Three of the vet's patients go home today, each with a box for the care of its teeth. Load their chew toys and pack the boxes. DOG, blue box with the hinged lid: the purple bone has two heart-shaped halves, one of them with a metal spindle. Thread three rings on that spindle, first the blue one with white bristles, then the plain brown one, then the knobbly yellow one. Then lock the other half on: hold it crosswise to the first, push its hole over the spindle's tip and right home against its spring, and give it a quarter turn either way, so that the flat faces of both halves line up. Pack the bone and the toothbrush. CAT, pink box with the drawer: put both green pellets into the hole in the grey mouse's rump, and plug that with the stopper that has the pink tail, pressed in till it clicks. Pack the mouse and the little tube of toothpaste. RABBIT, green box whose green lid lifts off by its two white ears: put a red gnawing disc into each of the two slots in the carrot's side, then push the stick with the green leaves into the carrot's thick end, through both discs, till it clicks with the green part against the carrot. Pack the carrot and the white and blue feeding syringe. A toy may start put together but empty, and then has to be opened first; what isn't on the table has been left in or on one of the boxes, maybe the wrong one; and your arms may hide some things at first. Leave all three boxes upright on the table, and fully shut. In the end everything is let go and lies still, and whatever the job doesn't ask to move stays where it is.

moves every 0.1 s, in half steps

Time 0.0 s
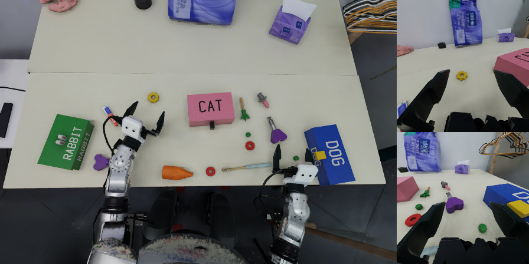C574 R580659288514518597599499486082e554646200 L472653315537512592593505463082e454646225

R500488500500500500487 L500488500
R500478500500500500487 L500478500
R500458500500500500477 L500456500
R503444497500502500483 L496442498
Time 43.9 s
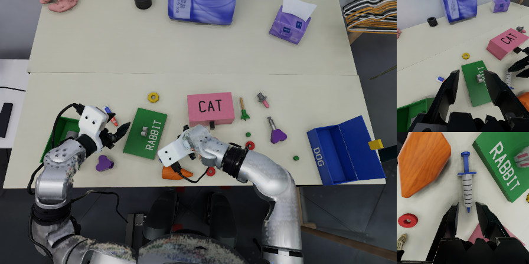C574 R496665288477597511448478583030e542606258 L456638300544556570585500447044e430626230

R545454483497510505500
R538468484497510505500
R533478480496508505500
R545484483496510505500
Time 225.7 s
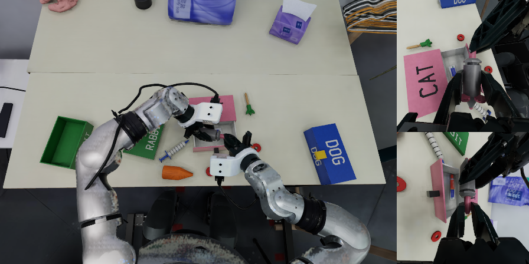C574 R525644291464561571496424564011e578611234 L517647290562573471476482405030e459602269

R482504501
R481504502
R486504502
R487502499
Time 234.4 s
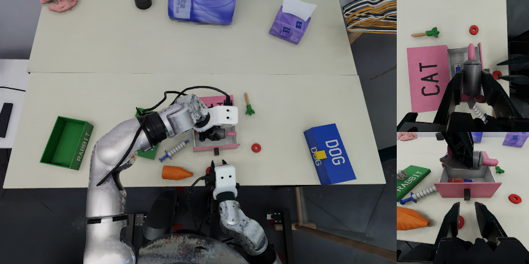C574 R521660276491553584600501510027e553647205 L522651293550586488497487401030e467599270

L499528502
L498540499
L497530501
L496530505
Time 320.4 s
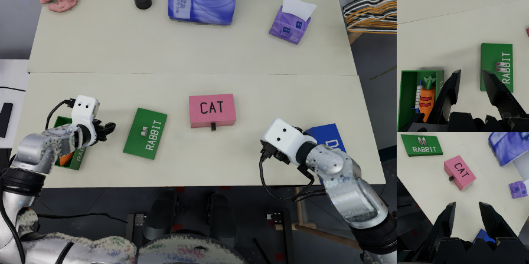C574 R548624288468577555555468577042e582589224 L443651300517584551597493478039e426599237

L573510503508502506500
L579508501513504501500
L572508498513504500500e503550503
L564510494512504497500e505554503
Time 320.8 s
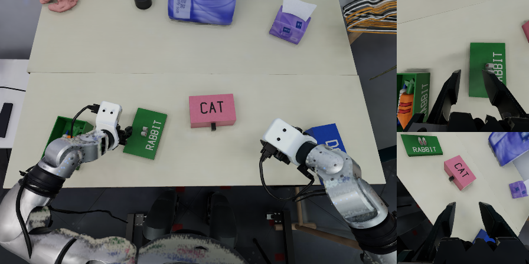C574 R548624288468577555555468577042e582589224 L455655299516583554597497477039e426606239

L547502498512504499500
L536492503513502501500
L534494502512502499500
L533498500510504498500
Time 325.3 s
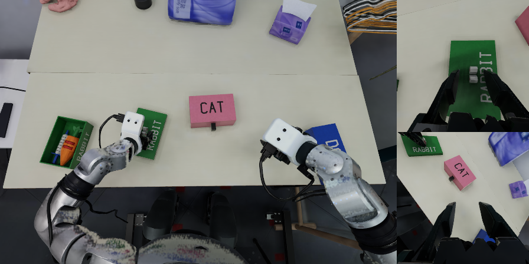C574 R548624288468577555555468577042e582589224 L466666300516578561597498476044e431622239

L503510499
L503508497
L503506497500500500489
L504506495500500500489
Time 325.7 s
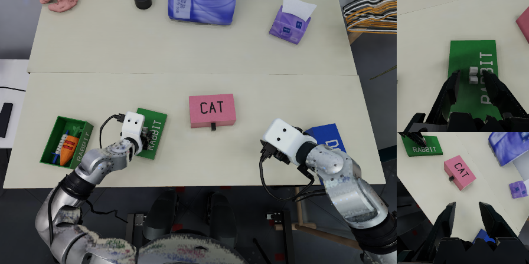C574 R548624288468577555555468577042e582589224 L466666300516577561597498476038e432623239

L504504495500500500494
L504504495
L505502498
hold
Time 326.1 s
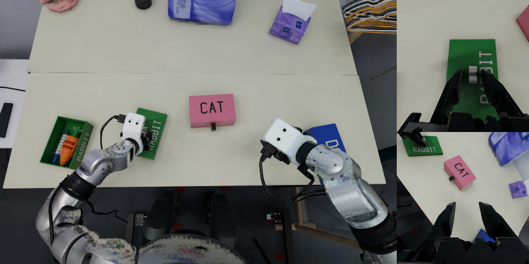C574 R548624288468577555555468577042e582589224 L466667300516577561597498476035e432623239

L501500498500502500466
L501500498500502500466
L500500500500500500480
L499500502500500500489
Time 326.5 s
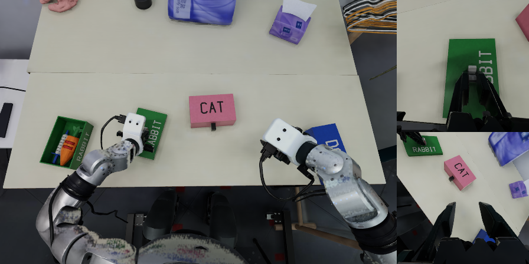C574 R548624288468577555555468577042e582589224 L466667300517577561597498476012e432623239

L500500500500500500489
L500500500500500500489
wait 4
L498492499
L499482497
L500464496
L503450495
L487444494500500500490
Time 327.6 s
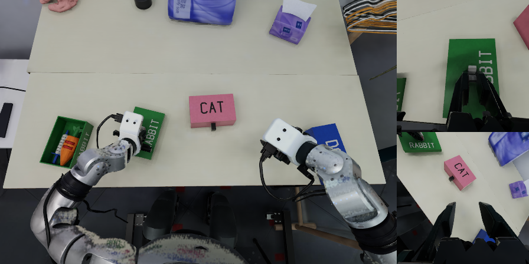C574 R548624288468577555555468577042e582589224 L465662299515578561597500476012e430620239

L473444492
L449452492498498504490
L437462489497498503490
L438468491498498504490e484470473
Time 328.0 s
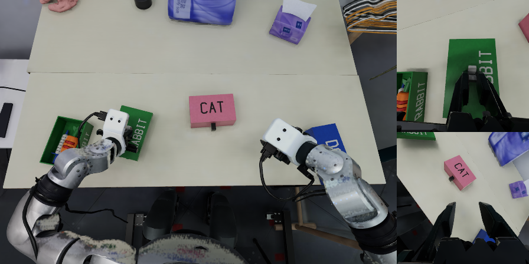C574 R548624288468577555555468577042e582589224 L455655296512580559597503476012e426612235

L433470493498496504490e486474474
L427466497500496504490
L419466498500496509490
L427466501501496507490
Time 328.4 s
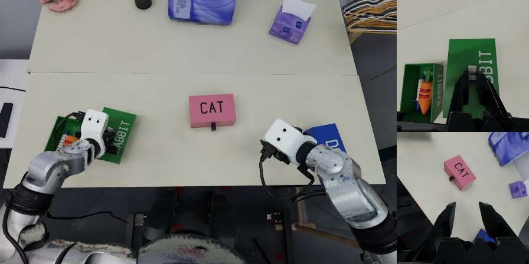C574 R548624288468577555555468577042e582589224 L443652294509582557597505477012e424607231

L435468503504496506490
L442472502504496506490
L456474504504496506490
L463476505502498505490
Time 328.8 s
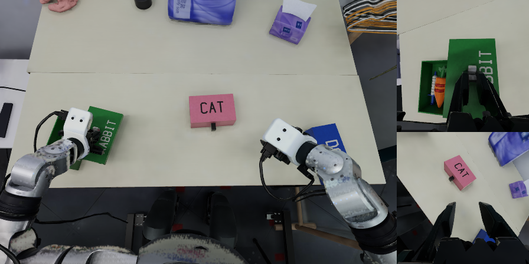C574 R548624288468577555555468577042e582589224 L436649293507582557597508478012e423603228

L466482502
L467486500500496504490
L472484503503496503490
L474486504503496503490
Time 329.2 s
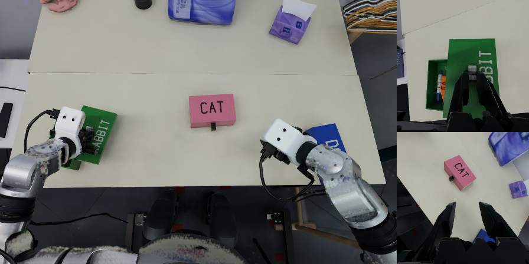C574 R548624288468577555555468577042e582589224 L431647293505583556597509478012e423601227

L475488502
L475488502
L477488503502498505490
L482488505
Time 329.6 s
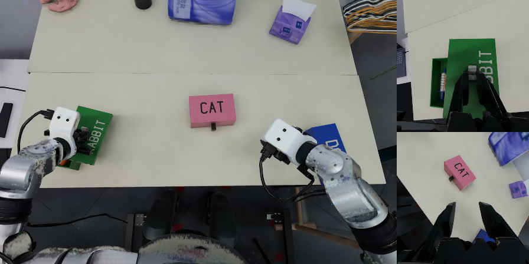C574 R548624288468577555555468577042e582589224 L429646293504583556597510478012e423601227

L489490506
L491492505
L491492505
L492494503
L492494503
L494494504
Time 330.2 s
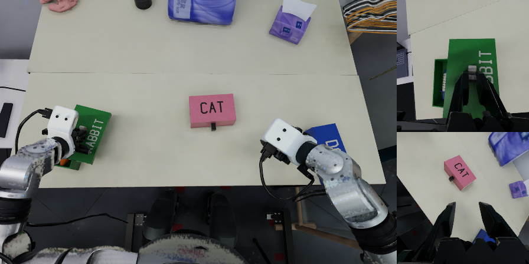C574 R548624288468577555555468577042e582589224 L428645293503582557597511478012e423600227

L495496502
hold
hold
hold
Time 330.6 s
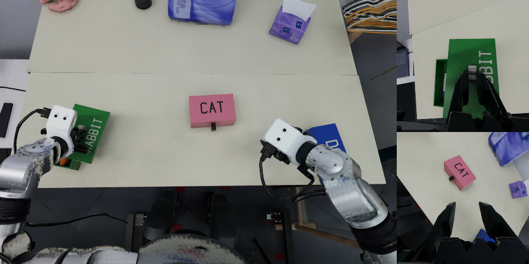C574 R548624288468577555555468577042e582589224 L427645293503582557597511479012e423600226

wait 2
L479504497
L457506493
L434506491
L424504494
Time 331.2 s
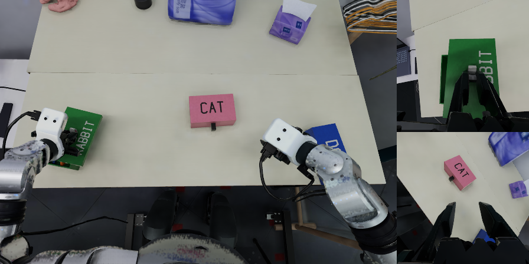C574 R548624288468577555555468577042e582589224 L419647291503583556597511479012e423600225

L427508495
L436514495
L465514495
L484528492
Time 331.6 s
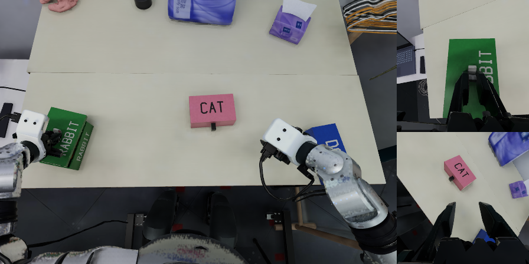C574 R548624288468577555555468577042e582589224 L410648291502582558597512480012e423600224

L498536495
L497534497
L495526496
L491516491
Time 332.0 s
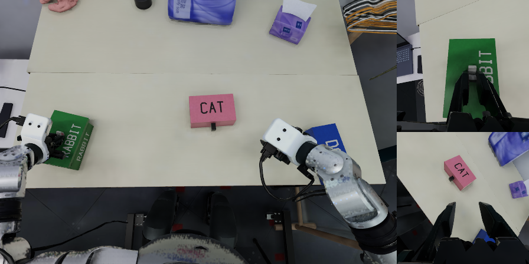C574 R548624288468577555555468577042e582589224 L409652291502582557597512479012e423602224

L490510489499498497490
L493512492502500492490
L497514497504500486490
L497518497508500484490
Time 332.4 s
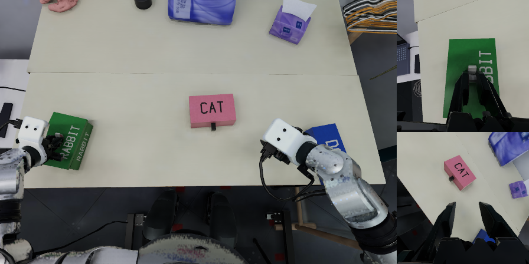C574 R548624288468577555555468577042e582589224 L408654290506581559598507480012e423603223

L498520495506498483490
L499518497505498485490
L499518497504500486490
L499514497502500492490
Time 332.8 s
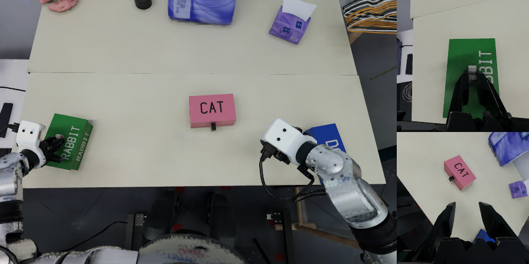C574 R548624288468577555555468577042e582589224 L407656290512578562598500481012e423606223

L502510496
L503506497
L503504499
L501504498
L501504498
L503504499
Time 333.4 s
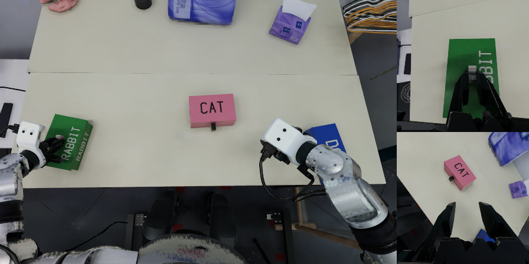C574 R548624288468577555555468577042e582589224 L407657289513578562598499481012e423606223

L503504499
hold
hold
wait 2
L500500500501500498527
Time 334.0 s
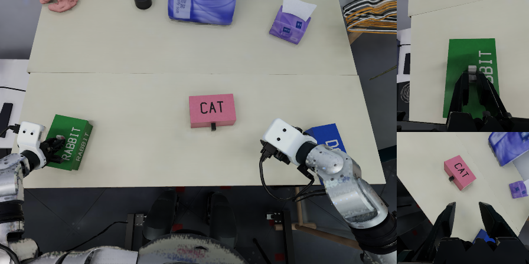C574 R548624288468577555555468577042e582589224 L407657289513578562598499481014e423606223

L500500500501500498527
L500490496500500500520
L501480494
L501460487
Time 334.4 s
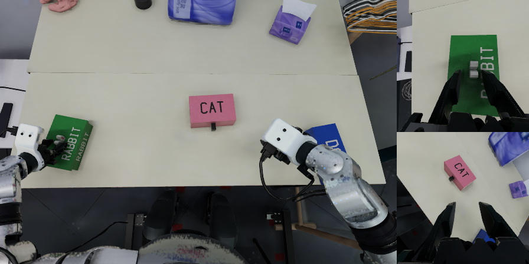C574 R548624288468577555555468577042e582589224 L406656287512579560598500482037e423605222

L504442491
L532434497
L558428509505502498500
L574436516505502498500
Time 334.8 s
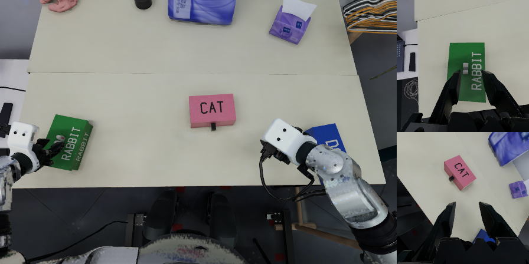C574 R548624288468577555555468577042e582589224 L410648286511579560598500481037e422601218

L570448515
L561462511
L549470507
L539476507
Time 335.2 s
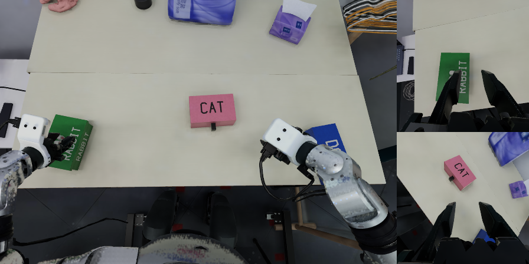C574 R548624288468577555555468577042e582589224 L421640288512578562598500481037e422600219

L531480505
L527484504
L522486504
L521488503
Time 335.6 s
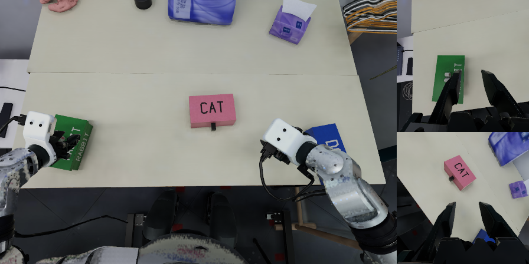C574 R548624288468577555555468577042e582589224 L425638289512578562598500481037e422600220

L518488504
L518488504
L518488504
L513492501
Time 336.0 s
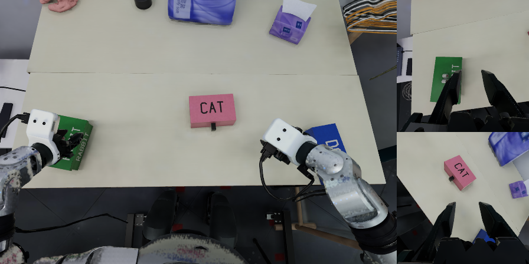C574 R548624288468577555555468577042e582589224 L427637289512578561598500481037e422599221

L508494502
L504496502
L502496501
L502496501
L502496501
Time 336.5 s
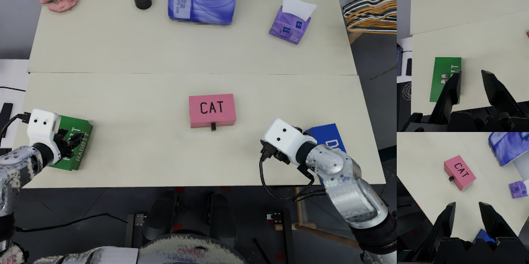C574 R548624288468577555555468577042e582589224 L428636289512578562598500481037e422599221

hold
hold
hold
hold
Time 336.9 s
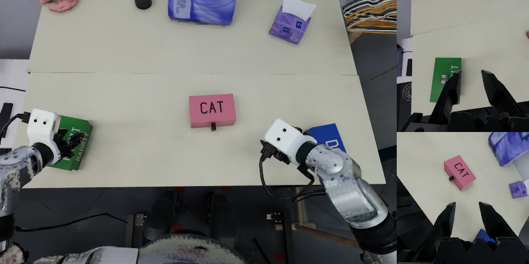C574 R548624288468577555555468577042e582589224 L428636289512578562598500481037e422599221

hold
hold
hold
hold
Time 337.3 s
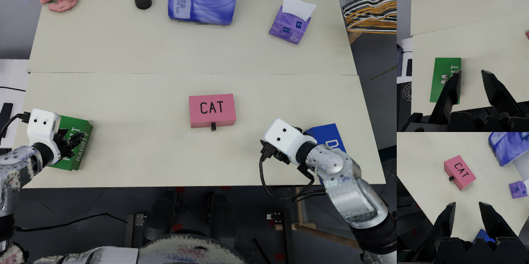C574 R548624288468577555555468577042e582589224 L428636289512578562598500481037e422599221

hold
hold
hold
hold
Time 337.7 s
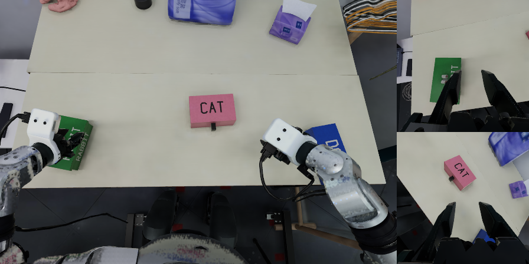C574 R548624288468577555555468577042e582589224 L428636289512578562598500481037e422599221

done
